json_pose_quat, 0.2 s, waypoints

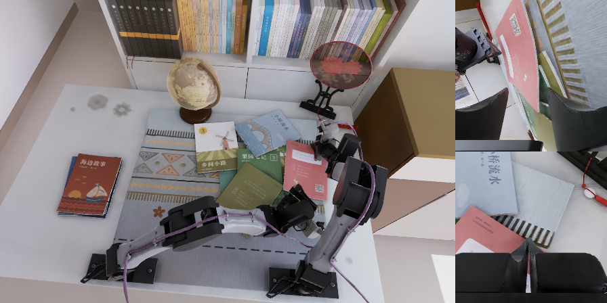R 504 -350 26, 84 35 -41, 40 -92 4, 0. L 285 -267 42, 64 -55 -53, -40 35 -85, 56. Camera -100 -35 966, 50 2 -87, 7 -100 2
{"right": {"position": [0.504, -0.350, 0.026], "rotation": [0.095, -0.820, -0.181, -0.534], "gripper": 0.000}, "left": {"position": [0.285, -0.267, 0.042], "rotation": [0.203, -0.364, 0.795, -0.441], "gripper": 0.056}}

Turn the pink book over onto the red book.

{"right": {"position": [0.493, -0.347, -0.002], "rotation": [0.105, -0.835, -0.175, -0.512]}, "left": {"position": [0.294, -0.261, 0.034], "rotation": [0.206, -0.371, 0.796, -0.432], "gripper": 0.057}}
